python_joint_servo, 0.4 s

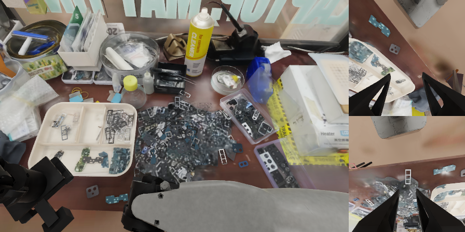R joints -43 -33 85 113 52 -2 86, 365 11 69, 13 -2 -99, 21 98 1, 38. L joints 40 67 -76 -119 -30 10 71, 382 248 90, 2 -1 -100, -71 70 -2, 72. Camera 323 -8 586, 45 -6 -89, -4 -100 5
right.servo_j([-0.745, -0.574, 1.478, 1.968, 0.916, -0.033, 1.496])
right.gripper.move(0.038)
left.servo_j([0.706, 1.169, -1.322, -2.079, -0.531, 0.177, 1.232])
left.gripper.move(0.072)

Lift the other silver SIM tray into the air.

right.servo_j([-0.772, -0.576, 1.521, 1.965, 0.903, -0.058, 1.468])
right.gripper.move(0.039)
left.servo_j([0.705, 1.168, -1.327, -2.076, -0.526, 0.172, 1.241])
left.gripper.move(0.073)
